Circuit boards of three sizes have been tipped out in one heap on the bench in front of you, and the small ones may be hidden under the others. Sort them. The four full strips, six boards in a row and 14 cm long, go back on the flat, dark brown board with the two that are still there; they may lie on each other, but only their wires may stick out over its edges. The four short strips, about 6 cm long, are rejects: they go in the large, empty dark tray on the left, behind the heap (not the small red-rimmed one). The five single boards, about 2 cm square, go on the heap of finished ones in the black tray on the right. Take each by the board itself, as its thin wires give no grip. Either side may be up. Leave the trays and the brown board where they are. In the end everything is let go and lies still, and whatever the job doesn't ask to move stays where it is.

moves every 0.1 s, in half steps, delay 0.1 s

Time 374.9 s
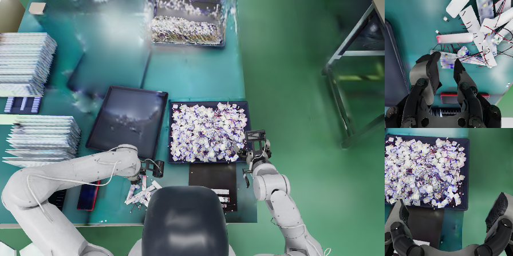C567 R554753340490557582599501511121e597765237 L440793314500600501497501400018e389682278

L554482551511502496500
L556490549509502496500
L533496529505502497500
L535498529507502497500e514514515
L547498541509502496500e523520520
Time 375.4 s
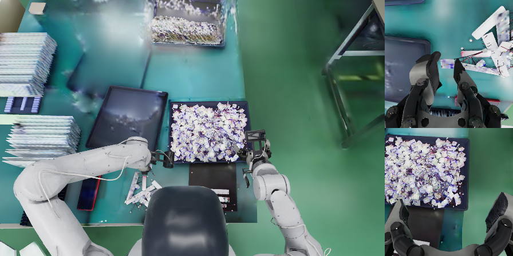C567 R554753340490557582599501511121e597765237 L451789325503600509496509401018e396681282

L558498547509502494500
L533500529505500497500
L533502529505502497500
L547502541509502498500
L558502549511502496500
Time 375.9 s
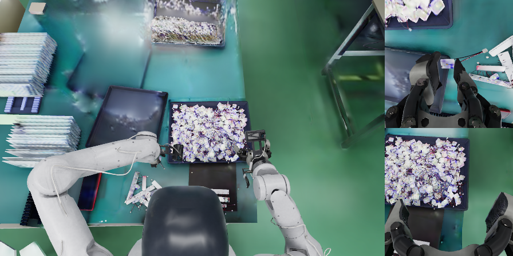C567 R554753340490557582599501511121e597765237 L462789334507599516495516401018e402684287

L535502529505502497500
L533504529505502497500
L547506541509502496500
L560506548509502496500e537532521
L536504527e520526512
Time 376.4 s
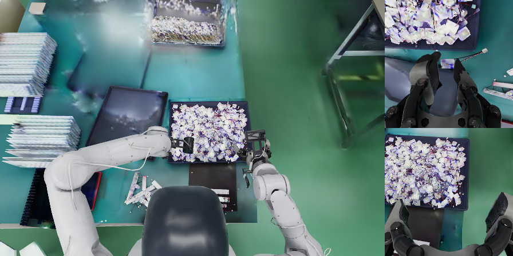C567 R554753340490557582599501511121e597765237 L473789345510597523494523403018e411687291

L536508527505500497500
L545510541509502496500
L558512547509502494500
L534508527
L534512527505502497500
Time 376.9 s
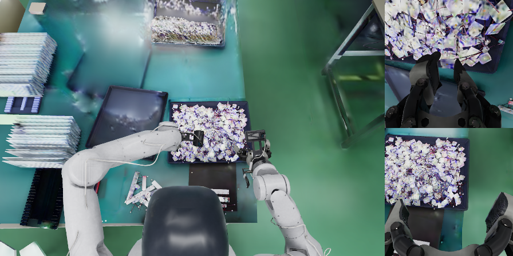C567 R554753340490557582599501511121e597765237 L485791354513595529494530405018e421694295

L545516541509502498500
L557520545509502496500
L536514525505502497500
L530522524505500497500
L540534534507500497500
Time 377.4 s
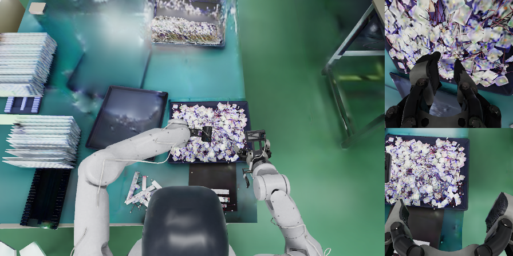C567 R554753340490557582599501511121e597765237 L494794362516593534493536407018e429699296

L532530524e532544502
L515528509e514534501
L509526508
L508520501500502498514
L502508498500502498511
